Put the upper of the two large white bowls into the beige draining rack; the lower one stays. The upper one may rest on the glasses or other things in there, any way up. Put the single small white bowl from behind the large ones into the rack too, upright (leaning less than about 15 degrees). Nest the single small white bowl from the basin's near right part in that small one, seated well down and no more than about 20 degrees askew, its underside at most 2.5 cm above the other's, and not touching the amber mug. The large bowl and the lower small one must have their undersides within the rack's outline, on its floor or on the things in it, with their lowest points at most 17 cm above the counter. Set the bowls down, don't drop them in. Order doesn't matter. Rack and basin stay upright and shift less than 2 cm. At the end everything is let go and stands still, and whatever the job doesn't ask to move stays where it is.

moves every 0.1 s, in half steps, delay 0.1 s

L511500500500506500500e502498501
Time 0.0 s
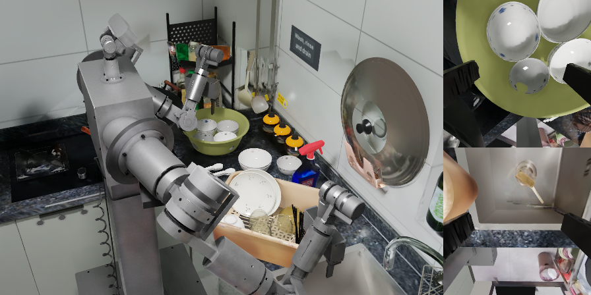C534 R577793517504600503536501407096e545779475 L476794761502600500588498452096e459776712

L538498498499520497500e507492503
L572496492497536497500e516486504
L600498482497550497500e521480506
L619500468494560493500e523476507
L626500449490564494500e527470509
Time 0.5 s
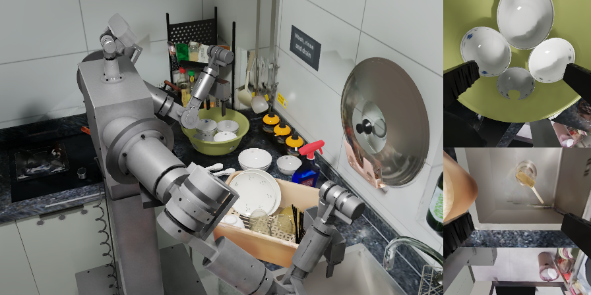C534 R577793517504600503536501407096e545779475 L499794757505600495562493422096e463772713

L621502435487566495500e529468509
L609506423485564494500e527468509
L592508416483558495500e525468508
L573506415482552497500e522470509
L554504425482542497500e519474507
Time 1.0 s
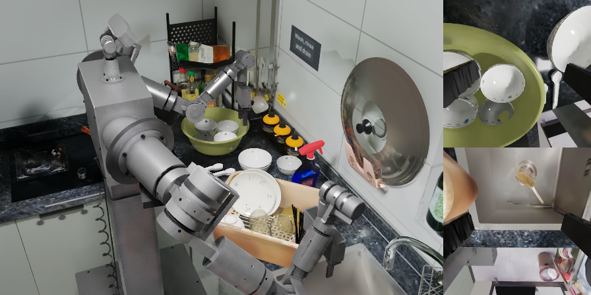C534 R577793517504600503536501407096e545779475 L527796735502597476508476403096e469764716

L535504445486528498500e515480506
L517502468491516501500e509488504
L506500490497506501500e504494501
hold
hold
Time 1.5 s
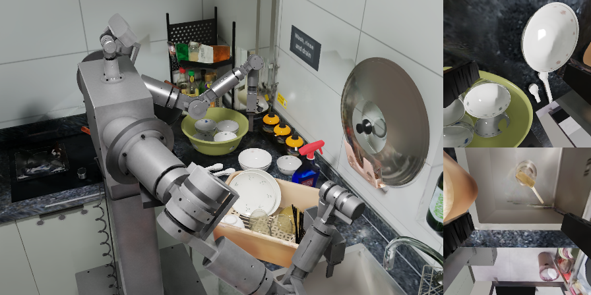C534 R577793517504600503536501407096e545779475 L532797728498595469494469405096e472760718

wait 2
L509502495500502500500e500498504
L524510484501506503500e506488522
L533522477501508509500e512476539
L526534478498504516500e515466549
L512542486498498521500e515466549
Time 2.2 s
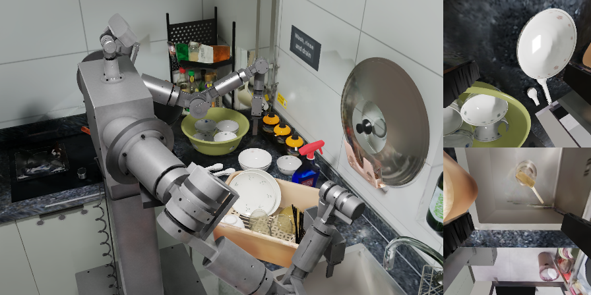C534 R577793517504600503536501407096e545779475 L538801722491594468492468406096e473757723

L501542496498492521500e510470541
L496528505499492513500e505482526
L498508506e501494509
hold
hold
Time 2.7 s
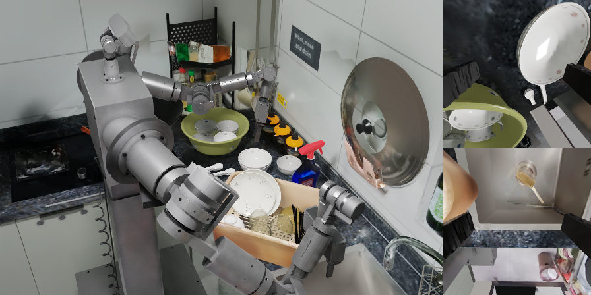C534 R577793517504600503536501407096e545779475 L538807722483593467500467406096e475752730

hold
hold
L500512496497500501460
L499524491497500501460
L497524490500502500460
L497526490500502500467
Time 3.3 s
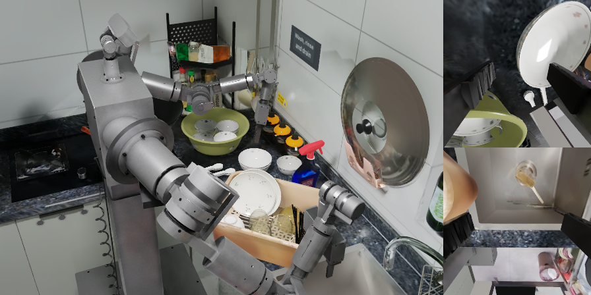C534 R577793517504600503536501407096e545779475 L538811721482592466499466406038e475753729

L499522491500500500487
L497520492
L495524491
L496516494
L496516494
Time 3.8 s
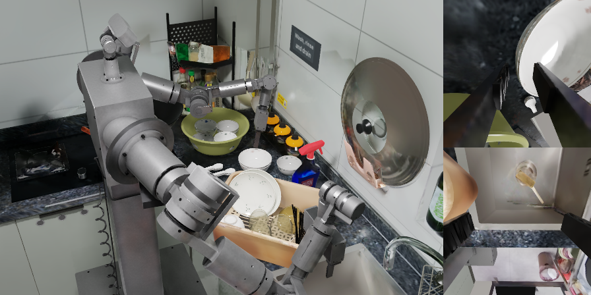C534 R577793517504600503536501407096e545779475 L537817719483592466499466406026e473756728

L495522491
L496516494
L499508497
L499506497
L498504499500500500474
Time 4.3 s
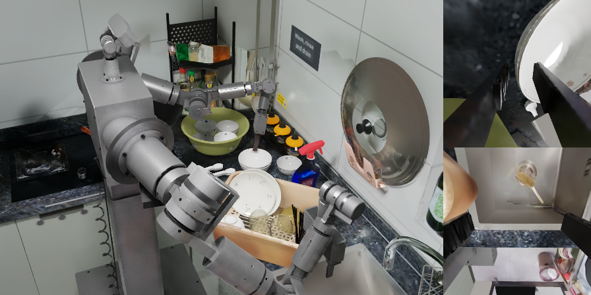C534 R577793517504600503536501407096e545779475 L537820717483592466499466406026e472757727

L498500499500500500474
hold
hold
hold
L500488500
L500476500
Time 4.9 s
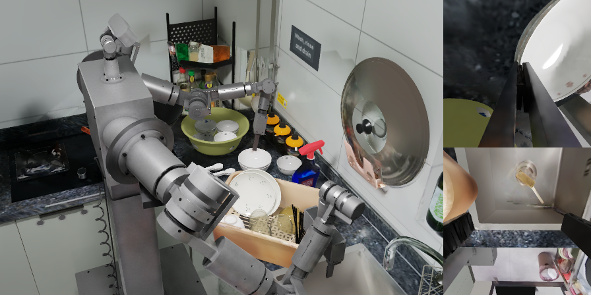C534 R577793517504600503536501407096e545779475 L536819717482592466499466406001e472758727

L502482501
L503482499
L501474498
L500480500
L502480501
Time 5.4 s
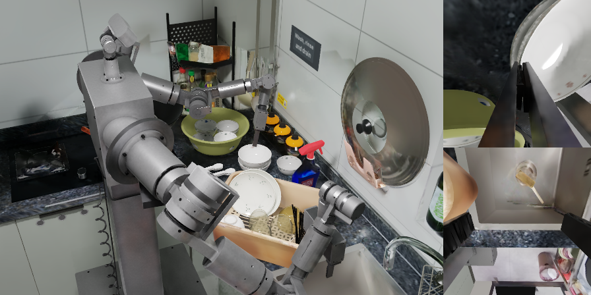C534 R577793517504600503536501407096e545779475 L536814717482592466499466406001e473756727

L503474499
L501482498
L500482500
L500474500
L503480499
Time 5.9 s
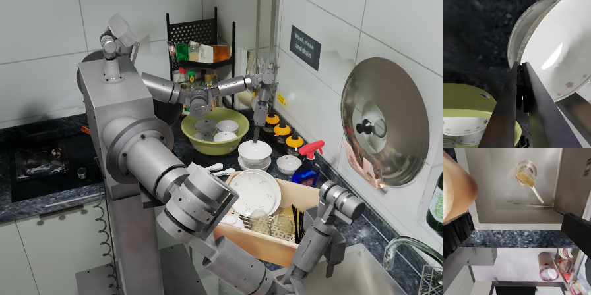C534 R577793517504600503536501407096e545779475 L536808718482592466499466406001e474755727

L503492499
hold
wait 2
L501496496e501500498
L505486483503496499499e500500489
L510470465503490497499e501504477
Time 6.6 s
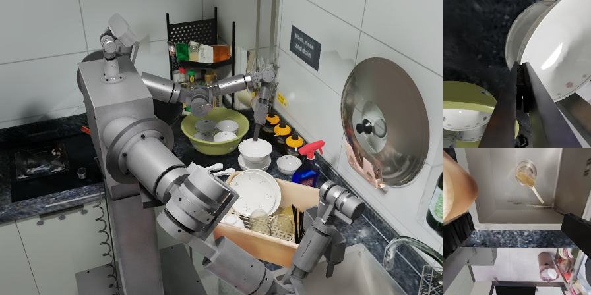C534 R577793517504600503536501407096e545779475 L537805716483593467501466406001e474754725

L511458451504486495499e500506468
L510448437505482493499e499508461
L508440428503478493499e497508454
L504434422501476492499e496508451
L495430421499476491499e495508448
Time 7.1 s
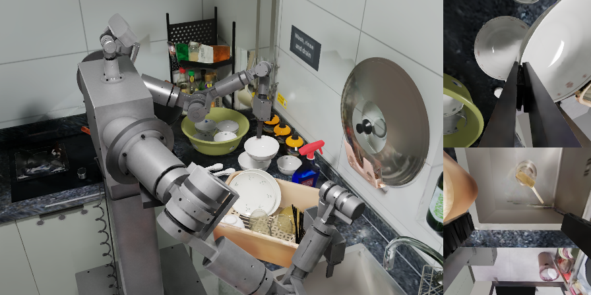C534 R577793517504600503536501407096e545779475 L539790698496595468518469407001e474756715

L488428422497474490499e493506448
L485432425497474492499e492506449
L482438432494476493499e492504451
L480444442492478493499e491504458
L479454455493482495499e492504467
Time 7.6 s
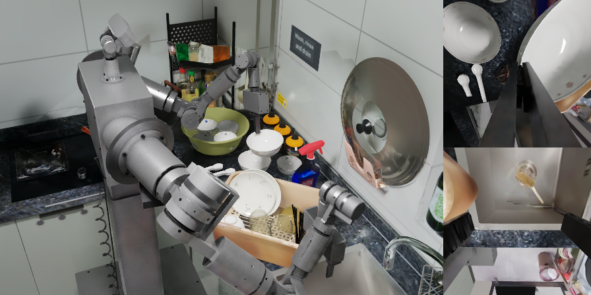C534 R577793517504600503536501407096e545779475 L535771679511593464538463415001e472757703

L483466467495488496499e493502474
L490480481497492497499e496502483
L497494492e498500495
hold
hold
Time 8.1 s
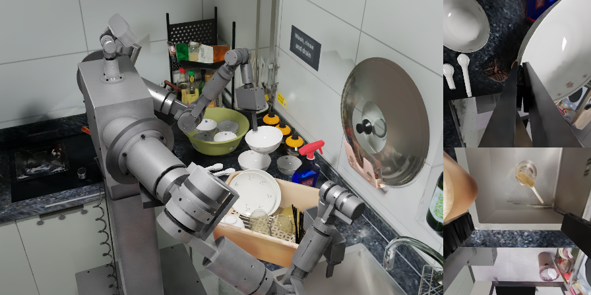C534 R577793517504600503536501407096e545779475 L533766674515592463543460419001e471757698

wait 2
L501498496e502498501
L507494483e502496501
L514490465501496496499e504492500
L519486447502492494499e504490500
L521486433501492496499e507486499
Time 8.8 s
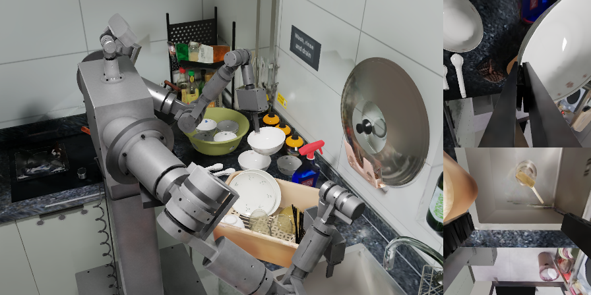C534 R577793517504600503536501407096e545779475 L535764667518591464545460420001e472756698

L520486419501490496499e508482497
L514490406501488496499e509480495
L509498398499488497499e509478495
L502508393498488499499e509478495
L496518393499486504499e509474493
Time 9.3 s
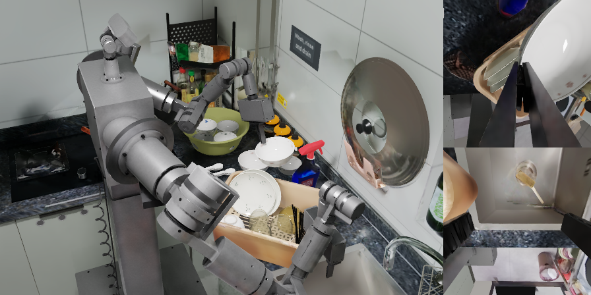C534 R577793517504600503536501407096e545779475 L539763639525591465553458427001e474751697

L489528394498484506499e508474490
L484538401498482506499e506476490
L480548410499480508499e506478490
L478554420498480510499e507478488
L478556431498480510499e504480489
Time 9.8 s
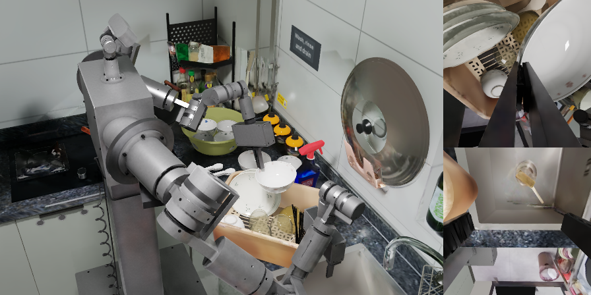C534 R577793517504600503536501407096e545779475 L534774612524591467569460440001e476744694

L479558444498480510499e504482491
L481556456499480508499e503486493
L485550468500482506499e501488492
L489540478500486506499e501490492
L493530486500490504499e500492494
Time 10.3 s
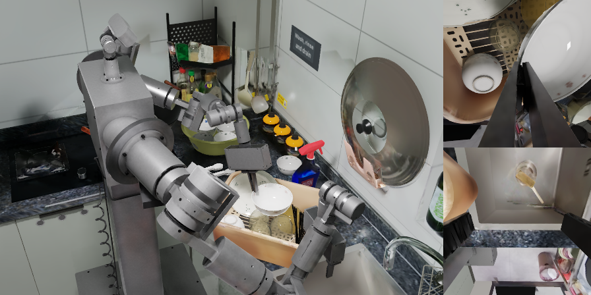C534 R577793517504600503536501407096e545779475 L529789600522593469582465454001e477741692

L497518492499494502499e501496496
L501506498e501498498
hold
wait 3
L502512501
L502524501
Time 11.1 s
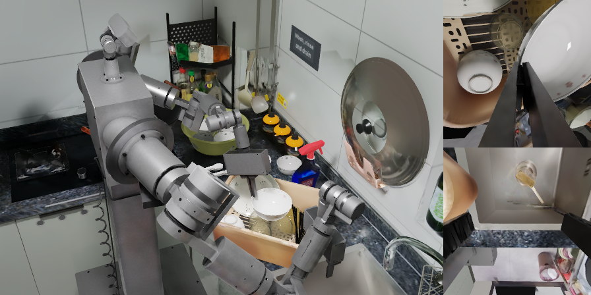C534 R577793517504600503536501407096e545779475 L529792599522593469583466457001e477740692

L502522501
L502518501
L500520500e503496508
L500522500e505494509
L503520503
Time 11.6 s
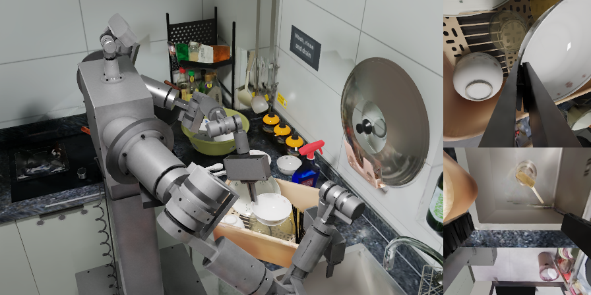C534 R577793517504600503536501407096e545779475 L530798599522593469583466456001e476742692

L499516502
L499512502
L500506500500498500525
L500502500500498500525
L498500499500500500507e505492504
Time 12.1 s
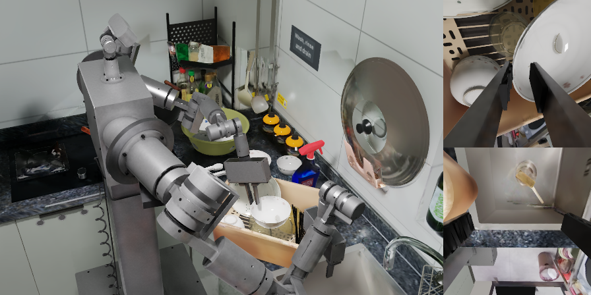C534 R577793517504600503536501407096e545779475 L530800599522593470584466457026e476742693

Le505492504
hold
hold
L497494503
L496486505
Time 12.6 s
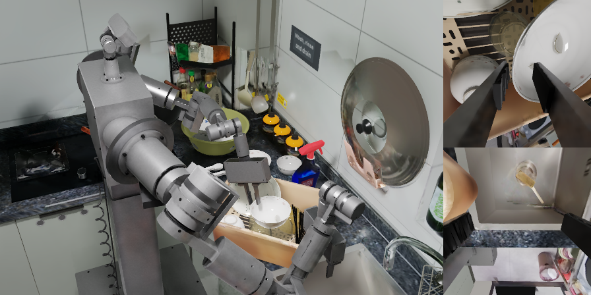C534 R577793517504600503536501407096e545779475 L529800599522593470583466457026e477741693

L498482506
L498482506
L496482505
L495482507e512478513
L499478504e513472512
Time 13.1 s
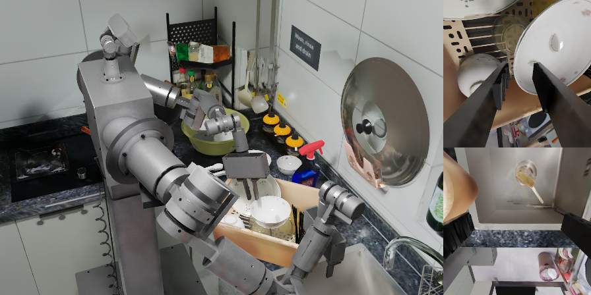C534 R577793517504600503536501407096e545779475 L528795601522593469584466457026e478739695

L503474503
L500478500
L498490499
L500498500
hold
